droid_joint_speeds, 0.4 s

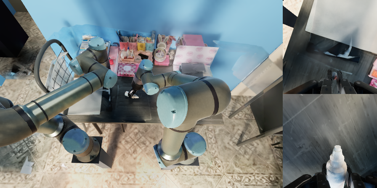R joints 108 -80 125 -136 -72 -39, 365 43 58, -9 30 -95, -83 50 24, 35. L joints 55 -104 122 -108 -91 35, 377 192 194, 0 0 -100, 94 34 0, 12. Camera -184 -14 996, 51 -1 -86, 2 -100 2

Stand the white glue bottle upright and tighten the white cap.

[0.12, -0.02, -0.15, 0.19, -0.22, 1.55, 1.00, 0.00, 0.00, 0.00, 0.00, 0.00, 0.00, 1.00]
